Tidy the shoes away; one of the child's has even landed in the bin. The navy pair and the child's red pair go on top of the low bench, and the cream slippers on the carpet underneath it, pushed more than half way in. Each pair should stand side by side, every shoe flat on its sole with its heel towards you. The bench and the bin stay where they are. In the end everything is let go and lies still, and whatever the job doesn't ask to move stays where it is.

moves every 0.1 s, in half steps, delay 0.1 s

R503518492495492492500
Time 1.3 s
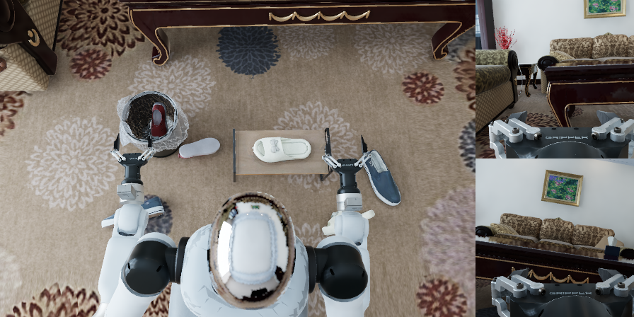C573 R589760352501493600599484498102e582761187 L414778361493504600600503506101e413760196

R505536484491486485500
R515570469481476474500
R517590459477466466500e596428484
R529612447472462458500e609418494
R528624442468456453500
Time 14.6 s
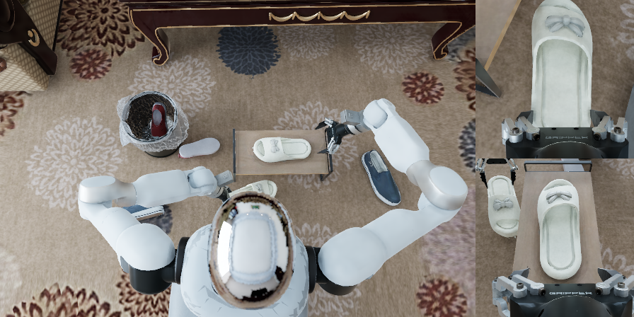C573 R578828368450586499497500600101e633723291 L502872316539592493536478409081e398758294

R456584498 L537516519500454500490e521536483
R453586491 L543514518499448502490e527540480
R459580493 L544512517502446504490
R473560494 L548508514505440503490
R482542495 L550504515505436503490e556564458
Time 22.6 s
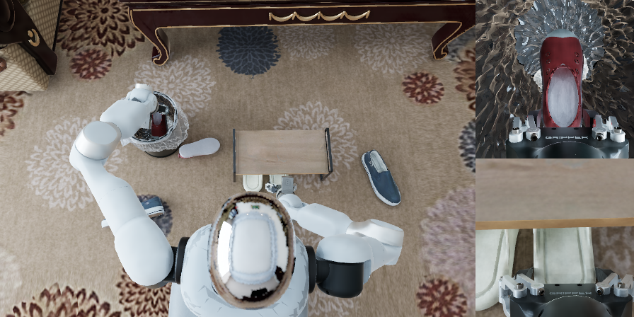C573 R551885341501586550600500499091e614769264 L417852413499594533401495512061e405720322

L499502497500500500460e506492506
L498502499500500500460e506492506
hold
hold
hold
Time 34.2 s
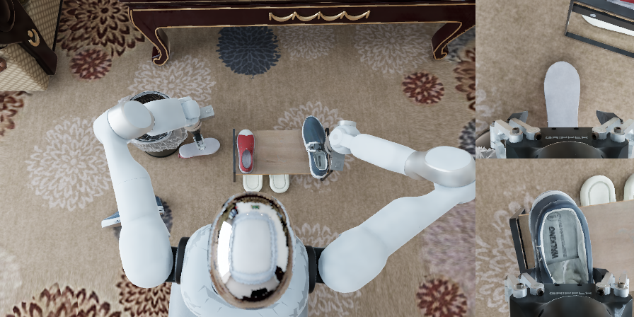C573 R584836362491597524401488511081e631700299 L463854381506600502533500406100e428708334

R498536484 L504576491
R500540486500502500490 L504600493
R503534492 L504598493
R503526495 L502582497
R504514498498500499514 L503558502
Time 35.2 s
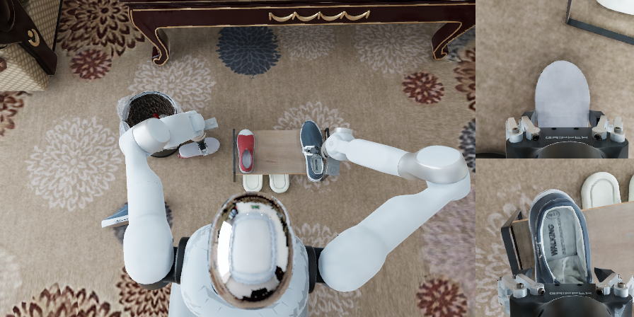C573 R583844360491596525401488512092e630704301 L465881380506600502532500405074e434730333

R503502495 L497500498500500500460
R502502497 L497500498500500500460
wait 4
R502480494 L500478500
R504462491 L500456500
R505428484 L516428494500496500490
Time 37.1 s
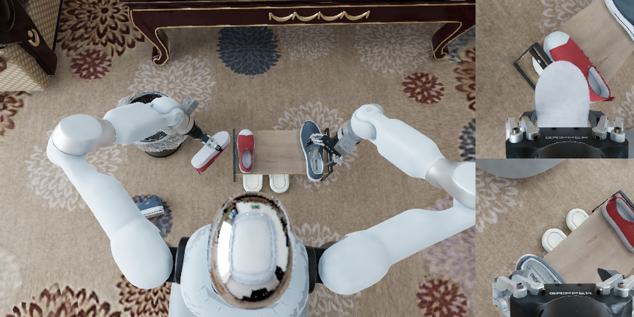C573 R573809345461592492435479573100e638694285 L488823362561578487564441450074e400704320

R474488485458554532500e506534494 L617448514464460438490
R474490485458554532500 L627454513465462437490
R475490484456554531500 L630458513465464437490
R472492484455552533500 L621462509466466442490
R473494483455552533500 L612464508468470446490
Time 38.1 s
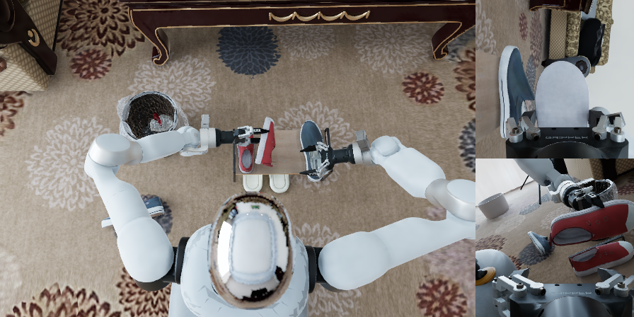C573 R555801338407537502519544588101e642709277 L533806366599508508507401508074e409734320

R470494480452546538500 L501496503
R471498479452546538500 L501496503
R469502478450544537500 L501496503
R469504478449544538500
R470504480449544538500e503534469
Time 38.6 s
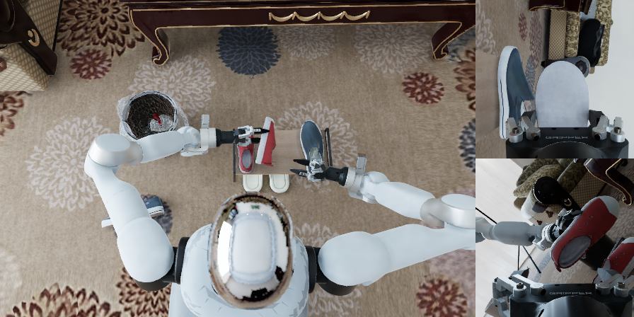C573 R548799336406510534526584548101e643716271 L533805367599508508507401508074e409734320

R473510480451544540500e501538469
R473510483451544542500
R473516483454538537500
R475514484461534534500
R482508491471526526500
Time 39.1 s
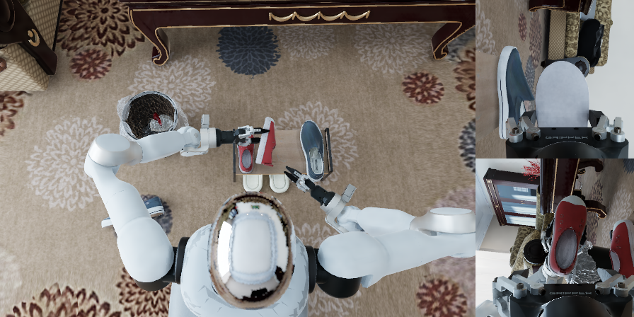C573 R543802334425501566503600502101e642724268 L533805367599508508507401508074e409734320

R483506489478516519500
R492500497491508511500
R492498497
hold
hold
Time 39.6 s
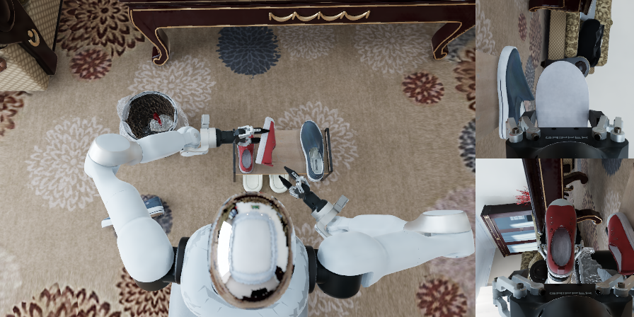C573 R541803332430501571494600493101e641729268 L533805367599508508507401508074e409734320

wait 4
R487502513
R474502526497500501500
R452498548
R437496564498498503500
R437494561
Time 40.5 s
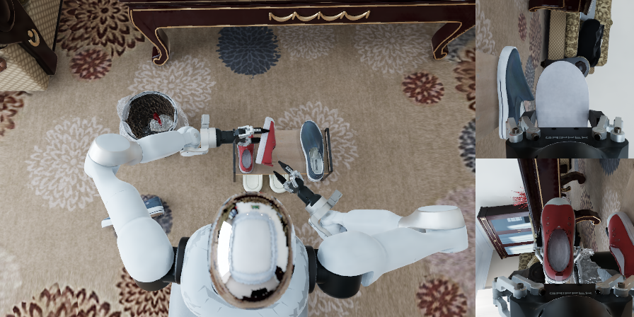C573 R532804341430502571493599490101e639732272 L533805367599507508507401508074e409734320

R450496551e484532511
R466500538e491528496
R475500527
R487502513498500499460
R497500505498500499460
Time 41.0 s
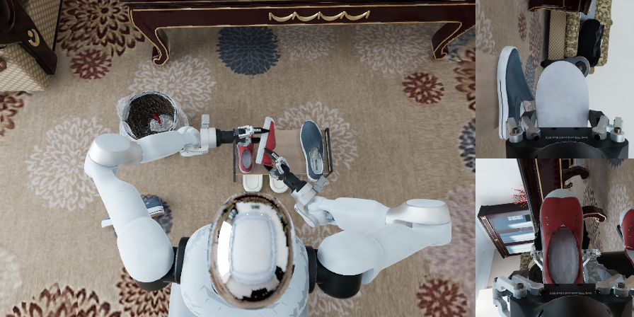C573 R523804350429502571493599490092e635738275 L533805367599507508507401508074e409734320

R502498501501500498460
R503498499501500498460e503504485
R503500499500500500460e503504485
R503502499500500500460
R503502499500500500460
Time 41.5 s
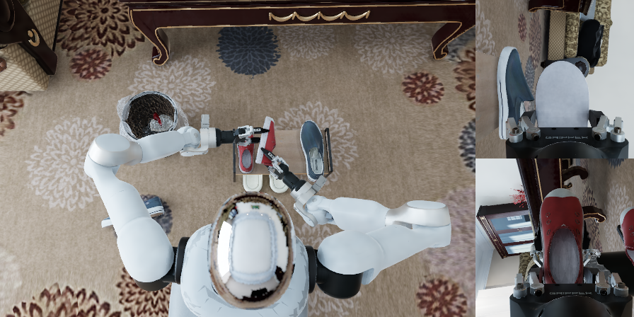C573 R523803350429502571493599490061e635739274 L533805367599507508507401508074e408734320

hold
L500502500500500500527
L500502500500500500527
L499502502500500500524
R497496501 L498504499500502500508
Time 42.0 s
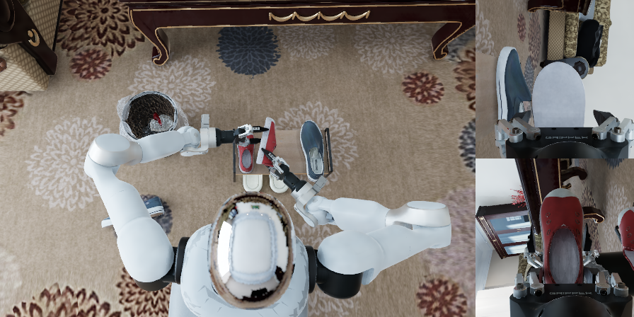C573 R524804350429503571493599490061e635739274 L533805367599507509506401508099e408734320

R497496501 L483502496
R497496501 L468502494
R498502499500496488490e508492484 L435500494
R501506498499494476490e515480481 L413498494
R510510499499494461490 L390496493500498504500
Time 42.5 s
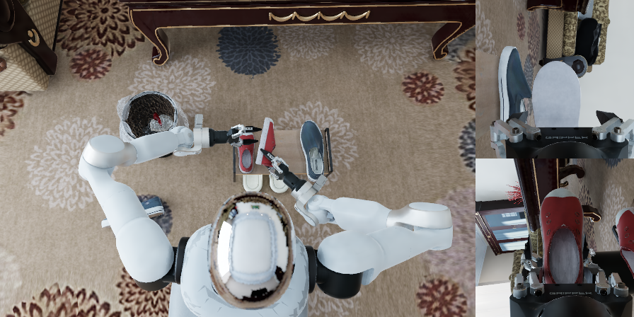C573 R524806349428510569503599489061e637736273 L522804366600506508506400508099e402731316

R507510497498492451490 L378492490500498507500e428472449
R507508497498490444490 L380506475509510520500e432458451
R506508494499490442490 L392518461517520532500
R506504494500490445490 L396532452520528539500
R504506493499490447490 L390548441519532544500
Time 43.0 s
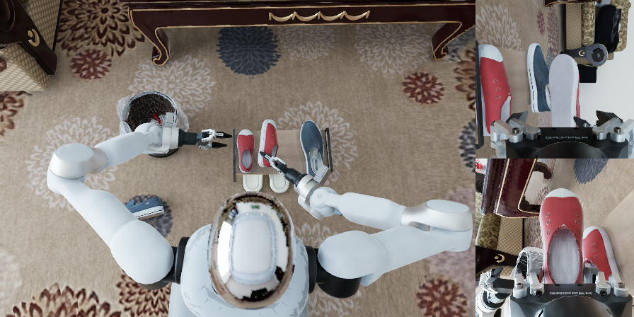C573 R527812348438548562554584489061e640726273 L493807358596528496528404495099e388721307

R506504494499490447490e496492517 L390558438519534544500
R504504493499490447490e490504527 L392556439519534541500
R502502494498490448490 L390556438516534541500
R501502491499490447490 L390558438516536541500
R505504492500488445490 L392556439516536541500e493456493
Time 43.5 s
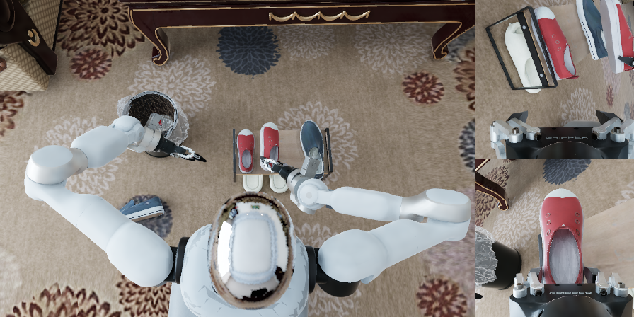C573 R532815346467575557589545493061e636726283 L464823342573564476556424465099e382710301

R505508489498486444490 L390556438514536540500e494456494
R508526498499488442490e432540587 L388554434513538542500
R507544504499488442490e415552588 L388556434513538542500
R503580521497494467490 L391552437513538539500
R499600538500500493490 L389552436513538539500
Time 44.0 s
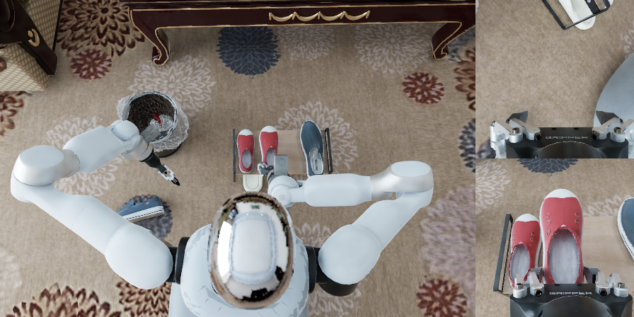C573 R533824346497584554600501503061e622733301 L435838327533589469562455435099e381702299

R514592533 L389550433512538541500e503474499
R509566523 L390550431512538541500e507476507
R503532514 L387548432512540541500
R504512505e499510494 L389546428511538538500
Re502508494 L399540432510534535500
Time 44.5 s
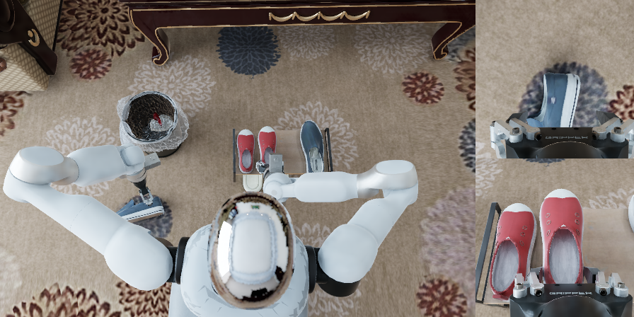C573 R534838351499584554600500501061e617739303 L405851314487597480545487412099e381699299

L407538430508532532500e515512521
L432528447505524522500e522506533
L449518457501518517500
L471508479501508510500
L490504486
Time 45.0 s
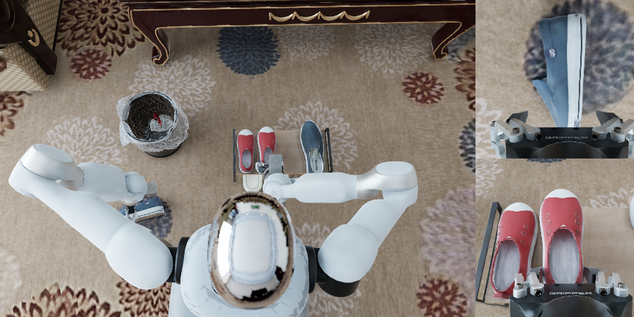C573 R534839351499585553600500501061e617740303 L389857303466593489529500404099e383701302

Le506498509
Le506496509
L497500498
L496500500
hold
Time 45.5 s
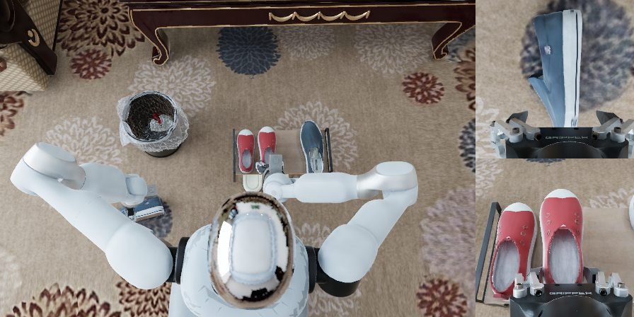C573 R535839351499584554600500501061e617740303 L389857302466593489529500404099e383702303

hold
hold
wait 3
R501514503 L492518497
R501526503 L485538497501502498500
R500536500 L470568490e530548538
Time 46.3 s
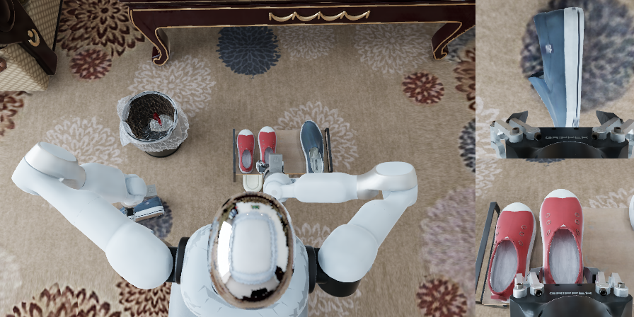C573 R535841352500584554600500501061e617741303 L387861302466594490529500404099e385705305

R498538499 L460590491502504501500e542568546
R498532499 L457584486
R498524499 L465574484
R497514498499500502514e500510493 L479556496
R498506496499500502513e503508492 L484540499
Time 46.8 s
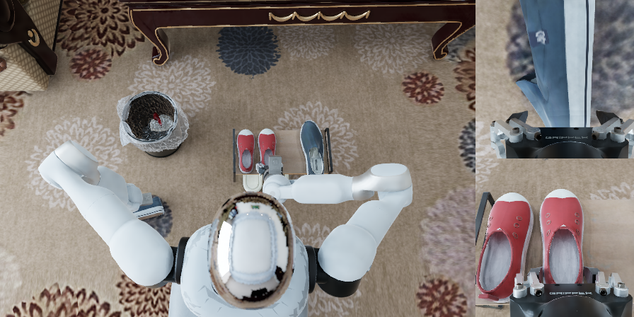C573 R535848352499585553600500501062e615744302 L380880300466593491527500404099e391718311

R497500498500500500511 L491520499499498502460e521518516
L498506499500498500460e520506517
R498502496 L499500502500502500460
R500500500 L500500500
L500500500
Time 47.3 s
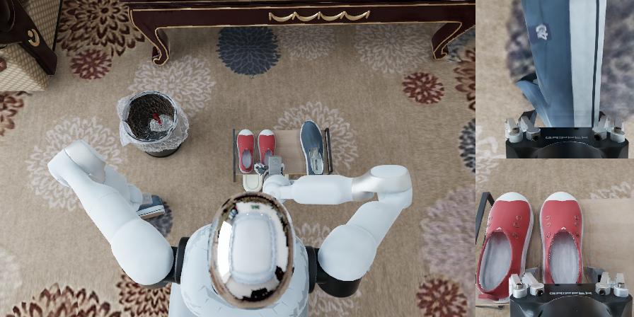C573 R535848352500584554600500501073e616744302 L379882301466593491527501404075e394721313

hold
L498500499500500500514
hold
L499500497500500500496
L500500500500500500490
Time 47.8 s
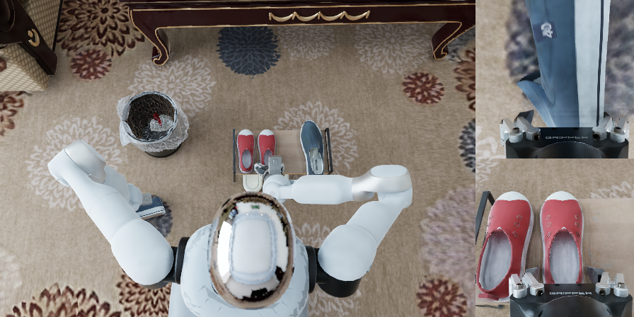C573 R535847352499584553600500501073e616744302 L379882301466593491527501404083e394721313

L500500500500500500492
hold
hold
R499484490 L500478500502500501460
R500468478 L500458500502500501460
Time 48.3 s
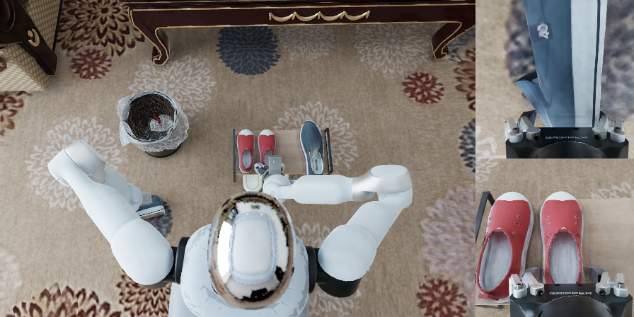C573 R535847352500585553600500501073e617743301 L379881301465593491527501404073e393718312

R498442463 L507436500501500498460
R497424450 L513422501502502497460
R493410448497498505529 L550434518514512490460e487434491
R490404449491494506529e541466474 L583452530524522485460e491454492
R467402469481486514520e539454480 L613458535529528481490
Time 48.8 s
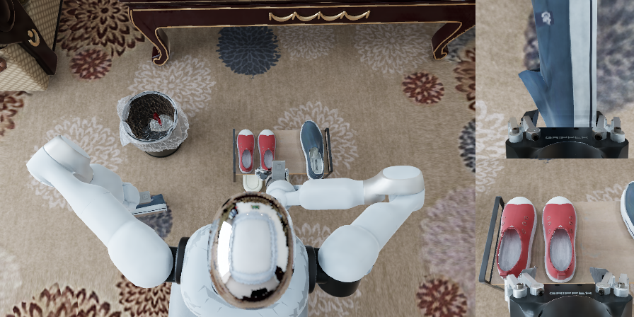C573 R536828341498586550600501502096e622736299 L387865307470595505518511402070e388706309

R439406484471478522506 L625460538532530476490
R422398502472472525500 L631458540533532474490
R413398501468470527500 L628458542535532475490
R402420486468466524500 L628456542533532474490
R396440480471466522500e462498547 L626456541533532474490
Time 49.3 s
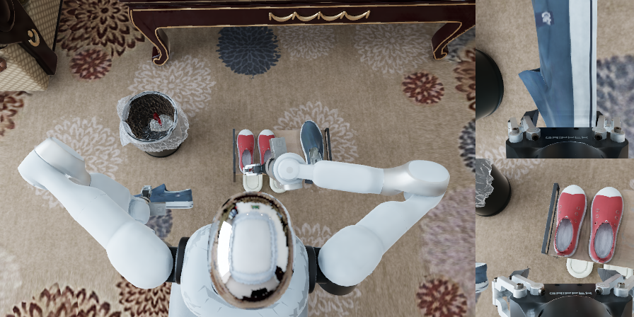C573 R515806334469594516593527524101e625726301 L419854320498591541494541409070e387704307

R401474462474468514500e450516551 L625454543533534474490
R413498461479474510500 L626454541533534474490e498526499
R437514464485480505500 L625450545533534474490e502530501
R460520474490488501500 L622450548535532472490
R482514484496494500500 L621448549536532473490
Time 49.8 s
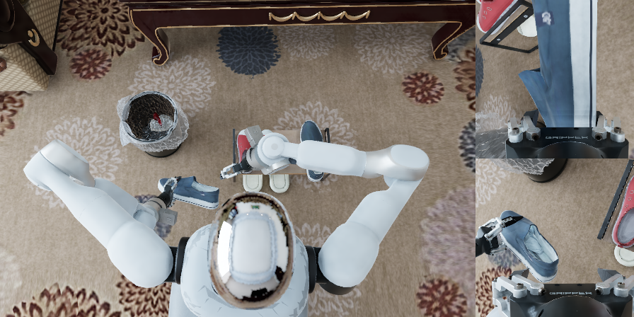C573 R496804325461592492584539538101e616726311 L452841332534570563482570431070e388710309

R495508492e493478515 L623448549536534473490
R501504498e497470512 L614452545532532476490
R503502502 L603456543529528478490e524532518
L578464531523520484490e517526511
L556472524518514488490
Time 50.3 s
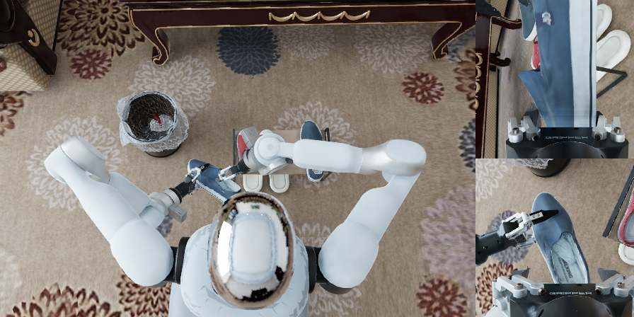C573 R495805324461591491583540538101e614724314 L478830342563542565484589458070e394717314

Re497482508 L530486512509508494490
Re497482508 L512494508
L503496502
L504496500
L504496500
